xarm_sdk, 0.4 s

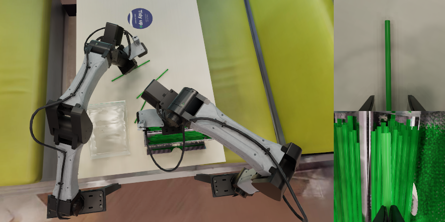R 242 -42 163, 10 13 -99, 99 5 10, 4. L 531 60 56, 26 -41 -87, -89 -45 -5, 24. Camera 89 4 833, 27 -8 -96, -11 -99 5
right.set_servo_cartesian([242.2, -41.9, 162.6, 174.1, -7.1, 93.6])
right.set_gripper_position(32)
left.set_servo_cartesian([530.9, 59.5, 56.0, -176.5, -28.8, -64.6])
left.set_gripper_position(209)

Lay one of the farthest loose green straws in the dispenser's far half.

right.set_servo_cartesian([253.8, -39.9, 115.1, 171.8, -10.6, 91.4])
right.set_gripper_position(0)
left.set_servo_cartesian([531.0, 59.2, 56.0, -176.5, -28.8, -64.6])
left.set_gripper_position(211)
